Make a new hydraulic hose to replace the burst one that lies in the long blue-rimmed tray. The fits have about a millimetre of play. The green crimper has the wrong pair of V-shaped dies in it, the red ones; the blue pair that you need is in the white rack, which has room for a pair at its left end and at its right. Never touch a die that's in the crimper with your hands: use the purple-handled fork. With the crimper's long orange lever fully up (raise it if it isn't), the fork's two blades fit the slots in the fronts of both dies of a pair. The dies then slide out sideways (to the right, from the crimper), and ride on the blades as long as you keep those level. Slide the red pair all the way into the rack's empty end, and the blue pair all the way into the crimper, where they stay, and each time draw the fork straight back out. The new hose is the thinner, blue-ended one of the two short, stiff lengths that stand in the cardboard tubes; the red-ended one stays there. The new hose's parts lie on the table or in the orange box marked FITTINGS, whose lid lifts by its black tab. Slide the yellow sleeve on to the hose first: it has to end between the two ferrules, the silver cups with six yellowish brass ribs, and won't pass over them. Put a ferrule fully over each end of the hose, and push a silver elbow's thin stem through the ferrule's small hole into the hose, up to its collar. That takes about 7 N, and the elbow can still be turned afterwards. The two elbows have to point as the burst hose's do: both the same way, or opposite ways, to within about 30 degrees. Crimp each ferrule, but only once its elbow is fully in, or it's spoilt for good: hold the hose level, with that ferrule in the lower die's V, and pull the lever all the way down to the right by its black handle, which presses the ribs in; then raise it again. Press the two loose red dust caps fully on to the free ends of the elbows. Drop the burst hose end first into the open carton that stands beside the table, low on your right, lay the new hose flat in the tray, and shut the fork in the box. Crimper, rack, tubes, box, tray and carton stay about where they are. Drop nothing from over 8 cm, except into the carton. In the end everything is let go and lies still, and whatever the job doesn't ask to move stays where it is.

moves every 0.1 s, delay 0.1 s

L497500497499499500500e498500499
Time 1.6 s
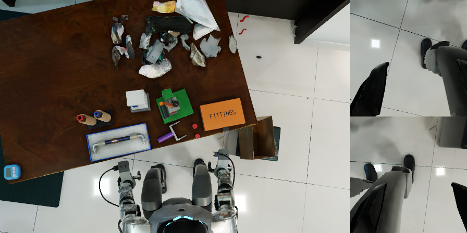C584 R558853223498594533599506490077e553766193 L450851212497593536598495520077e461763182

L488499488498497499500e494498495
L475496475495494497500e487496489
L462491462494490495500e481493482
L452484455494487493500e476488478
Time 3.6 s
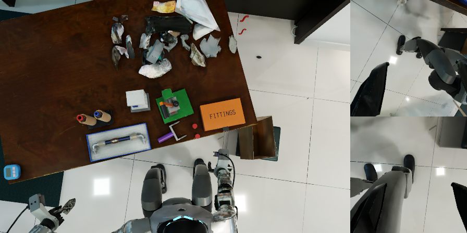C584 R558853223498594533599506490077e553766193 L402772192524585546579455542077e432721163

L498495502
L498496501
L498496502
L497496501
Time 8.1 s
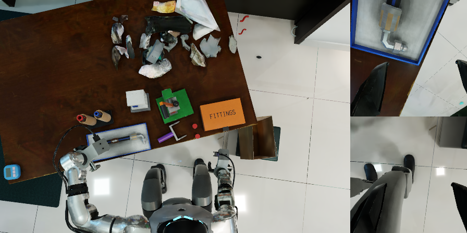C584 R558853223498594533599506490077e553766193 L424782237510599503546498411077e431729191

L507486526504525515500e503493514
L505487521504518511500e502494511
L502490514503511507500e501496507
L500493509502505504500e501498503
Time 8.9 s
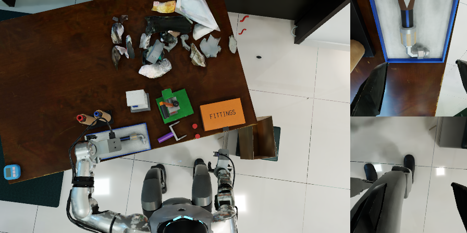C584 R558853223498594533599506490077e553766193 L427780243496600504520504402077e432727196

L499493506
L499493507503500500500
L499493507503500500500
L500493506503500500500
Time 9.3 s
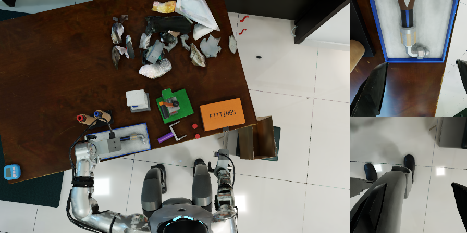C584 R558853223498594533599506490077e553766193 L427779243496600504520504402077e432727196

L500494506503500500500
L501494507503500500500
L500494506503500500500
L499494506503499500500
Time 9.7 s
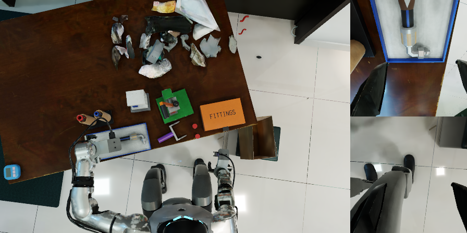C584 R558853223498594533599506490077e553766193 L427780243496600504520504402077e432727196

L499493506503500500500
L499493506
L499493506503500501500
L499493506503499501500
L500493506503499500500
L499493506503499500500
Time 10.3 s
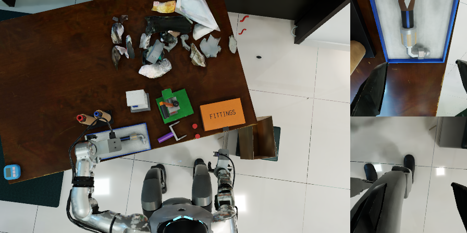C584 R558853223498594533599506490077e553766193 L427779243496600504520505402077e432727196

L499494506503500500500
L499494506503500500500
L499494506
L499493506
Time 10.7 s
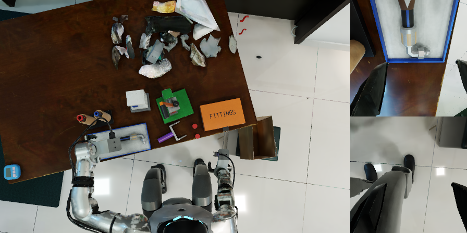C584 R558853223498594533599506490077e553766193 L427780243496600504520504402077e432727196

L500493506
L500493506
L500493506503500500500
L500493506503500500500
L500493506503500500500
L499493506503499501500
L499493506503499501500
L499494506503500500500
L499494506503500500500
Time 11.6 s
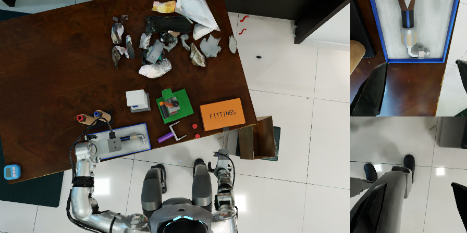C584 R558853223498594533599506490077e553766193 L427779243496600504520505402077e432727196

L499494506
L499493506
L499493506
L502495506504500499500e500500499
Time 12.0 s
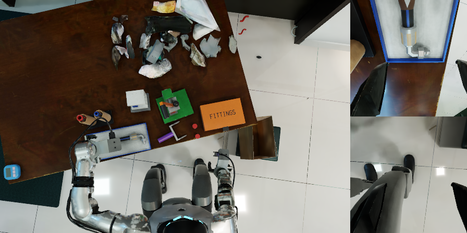C584 R558853223498594533599506490077e553766193 L427780243496600504520504402077e432728196

L508500506505500496500e500504496
L516505506508500492500e499509492
L523508506512499488500e499514486
L526507505515497485500e500517480
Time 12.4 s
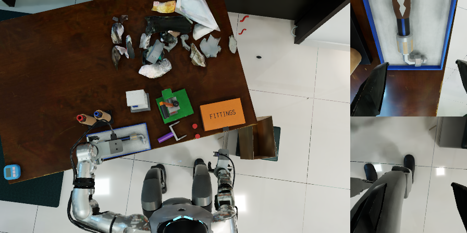C584 R558853223498594533599506490077e553766193 L431784241503600506520506402077e432731192

L526502505517494484500e500518475
L520496505519491485500e501517471
L512490504520488487500e502514468
L504485503521486489500e503510466
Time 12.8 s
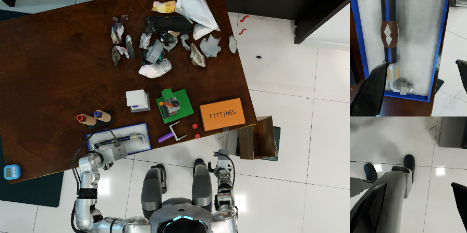C584 R558853223498594533599506490077e553766193 L438789237520596522533515407077e433737182

L496481502520485492500e504507467
L491479501517486495500e505504471
L490479502514489498500e504501478
L491482504510492500500e502499486
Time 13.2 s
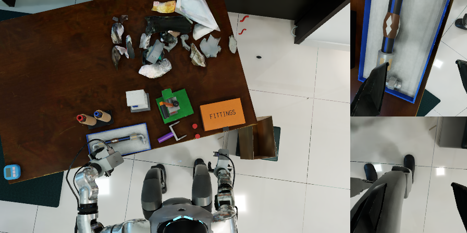C584 R558853223498594533599506490077e553766193 L436786234521589541549526417077e434739172

L495487505507496501500e501499494
L498490506505498500500
L499493505503500500500
L499494504
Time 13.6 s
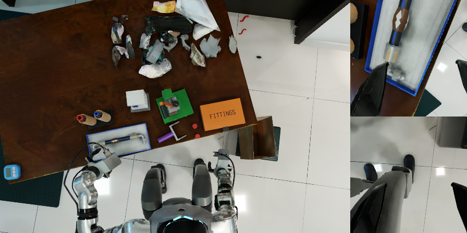C584 R558853223498594533599506490077e553766193 L435784235519587545552530420077e435739169

L499495504
L499494504
L499495504
L499495504
L499494504
L499494504
L499494504
L499494504
L499494504
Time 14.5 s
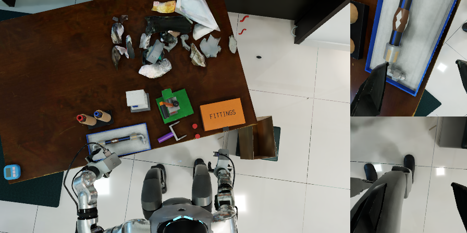C584 R558853223498594533599506490077e553766193 L435784235519587545552530420077e435739169

L499496504
L500497503
L500498502
hold
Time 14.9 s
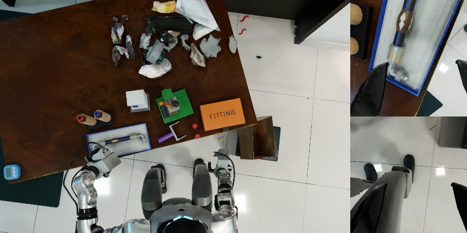C584 R558853223498594533599506490077e553766193 L435783236519587546552531420077e434739170

L501500502e500500502
L504502505498503501500e498500508
L508505509495508501500e497499518
L509508511491512503500e495498527
L506510510488513506500e495495532
L501509508485514509500e496491534
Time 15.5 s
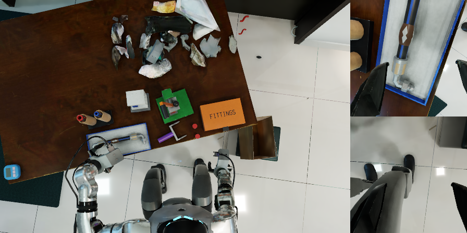C584 R558853223498594533599506490077e553766193 L439783241523590538541527413077e433737178

L493506506483513512500e497487535
L485502504483510515500e498483533
L477497501484507517500e499481529
L472493499485504517500e500480524
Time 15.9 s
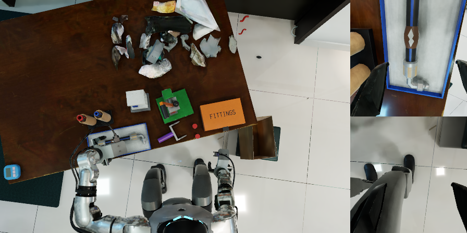C584 R558853223498594533599506490077e553766193 L437782245514597521525517405077e432733189

L471490498487502515500e501482519
L474490496490500513500e501485513
L481493496493499509500e500490507
L489497497497499505500e500495503
